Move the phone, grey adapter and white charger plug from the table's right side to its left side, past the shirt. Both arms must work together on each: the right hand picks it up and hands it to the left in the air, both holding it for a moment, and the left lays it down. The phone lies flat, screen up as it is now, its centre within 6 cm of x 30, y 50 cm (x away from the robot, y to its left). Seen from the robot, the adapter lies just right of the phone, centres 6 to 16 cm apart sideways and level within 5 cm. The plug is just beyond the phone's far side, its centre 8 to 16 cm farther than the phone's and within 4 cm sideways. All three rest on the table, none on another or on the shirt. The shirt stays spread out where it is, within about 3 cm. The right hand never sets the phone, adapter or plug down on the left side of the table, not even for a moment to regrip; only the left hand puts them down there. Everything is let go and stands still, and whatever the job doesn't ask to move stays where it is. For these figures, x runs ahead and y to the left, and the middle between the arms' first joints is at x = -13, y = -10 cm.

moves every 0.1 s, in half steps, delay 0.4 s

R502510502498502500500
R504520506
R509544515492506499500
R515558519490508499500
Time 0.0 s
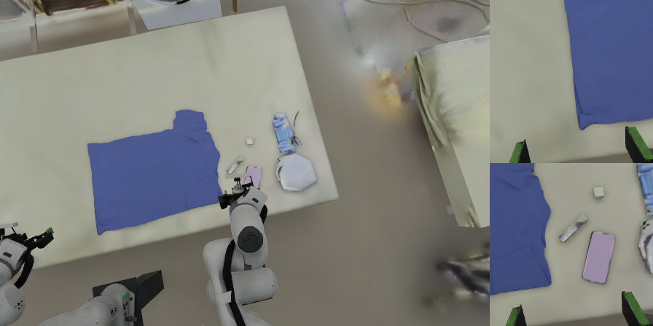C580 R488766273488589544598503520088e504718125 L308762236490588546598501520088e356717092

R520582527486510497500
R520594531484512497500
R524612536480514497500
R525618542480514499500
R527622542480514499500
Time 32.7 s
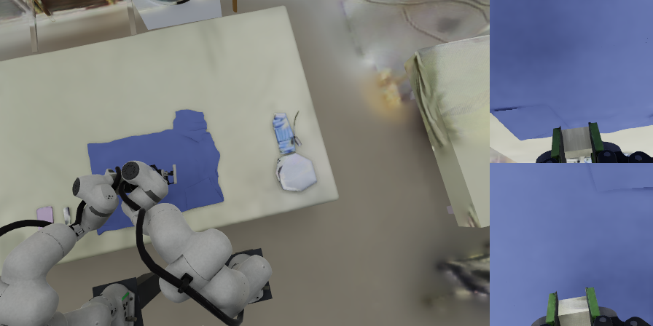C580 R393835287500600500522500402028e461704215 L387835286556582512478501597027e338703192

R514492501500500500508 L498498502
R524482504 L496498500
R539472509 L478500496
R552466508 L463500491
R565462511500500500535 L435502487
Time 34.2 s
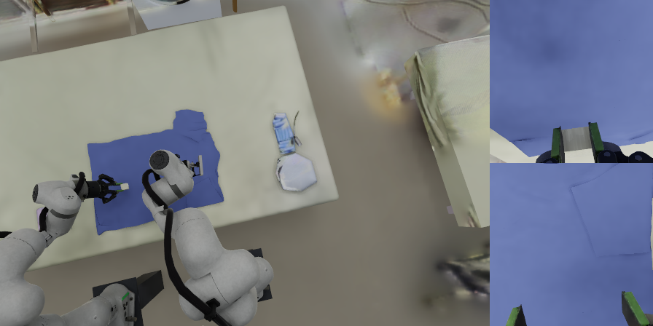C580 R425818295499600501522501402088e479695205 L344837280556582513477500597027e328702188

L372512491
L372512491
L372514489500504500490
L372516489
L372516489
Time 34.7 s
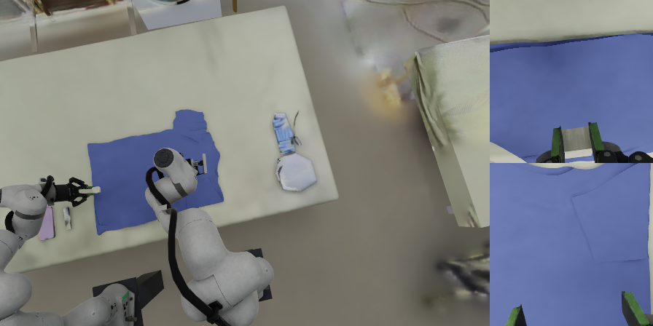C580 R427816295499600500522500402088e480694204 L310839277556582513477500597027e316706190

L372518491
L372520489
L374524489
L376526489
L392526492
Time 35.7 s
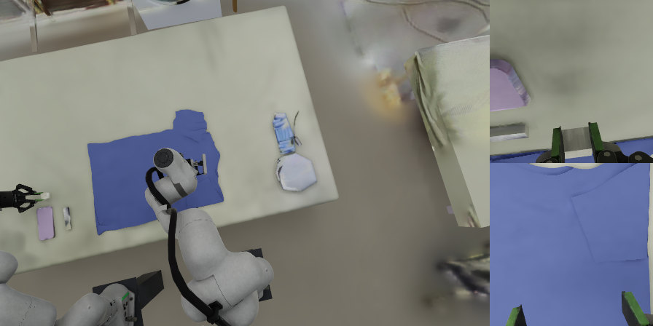C580 R427816295499600500522500402088e480694204 L244849271556582513478500598027e288731197

hold
hold
hold
hold
hold
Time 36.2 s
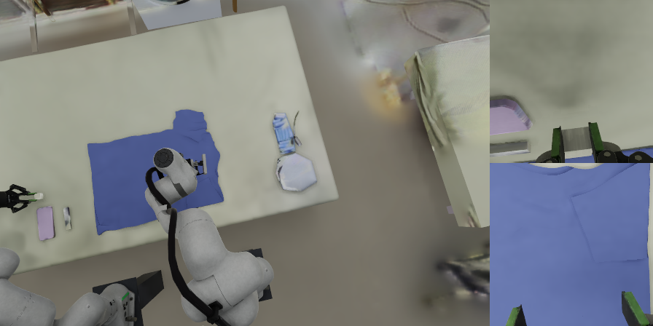C580 R427816295499600500522500402088e480694204 L236851271556582513478500598027e283740198

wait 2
L498508498
L498516498
L496530498
L496538500
L496530502
L498518504
L498506504502498498525
L498504504502498498525
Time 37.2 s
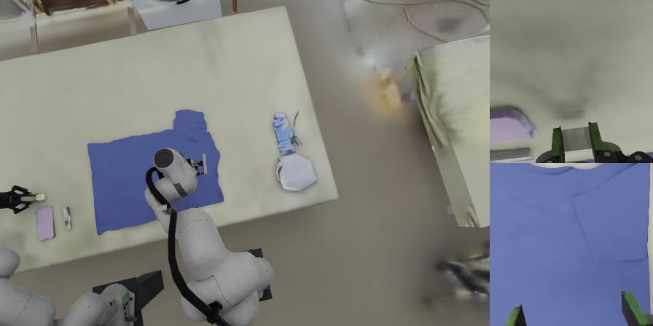C580 R427816295499600500522500402088e480694204 L236855269556582512479501598027e283741198

L498500502502500500525
L498494504500500500516
L494470502500500500506
L490450497
L482424495
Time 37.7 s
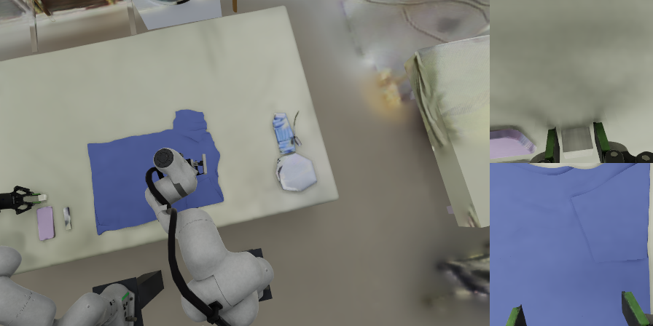C580 R427816295499600500522500402088e480694204 L236858269557581513478500598041e282743198

L478414492
L474406494500500500535
L472404494500500500535
L476418494500500500533
L480432495498500498523
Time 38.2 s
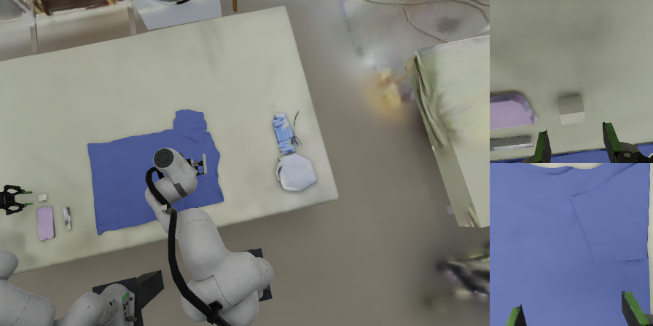C580 R427816295499600500522500402088e480694204 L233846269557581513478500598053e283739197

L488464499498500498513
L492482501
hold
hold
hold
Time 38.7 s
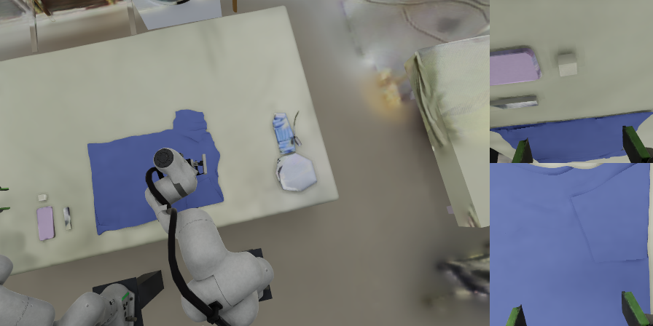C580 R427816295499600500522500402088e480694204 L227824268557581513478500597086e283734193

hold
hold
hold
hold
hold
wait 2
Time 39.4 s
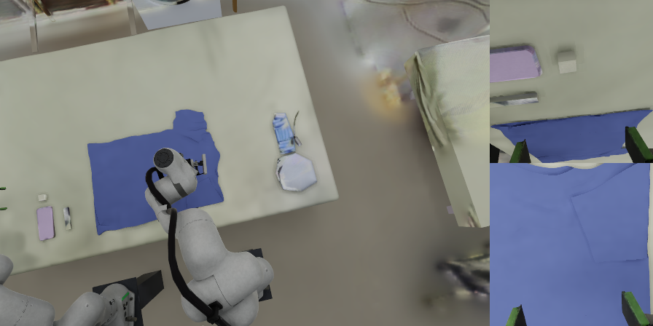C580 R427816295499600500522500402088e480694204 L226823268557581512478501598087e282735193

hold
hold
hold
hold
hold
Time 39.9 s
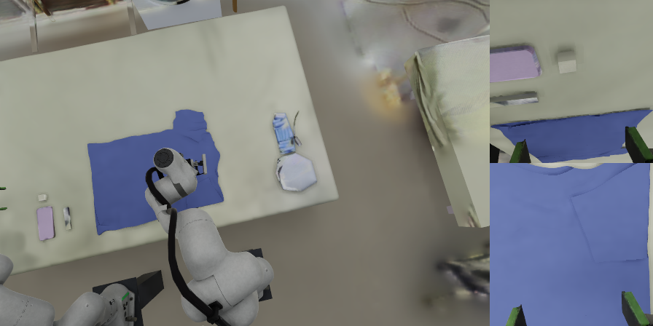C580 R427816295499600500522500402088e480694204 L226823268557581512478501598087e282735193

hold
hold
hold
hold
hold
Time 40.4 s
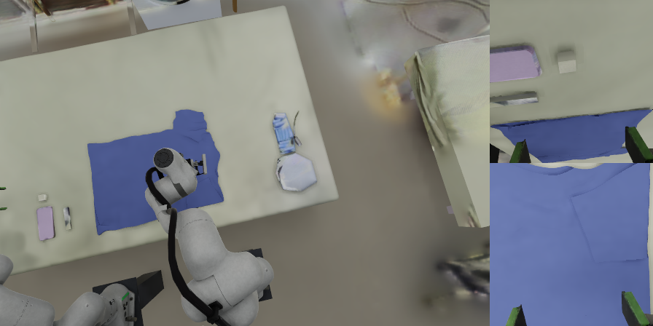C580 R427816295499600500522500402088e480694204 L226823268557581512478501598087e282735193

done
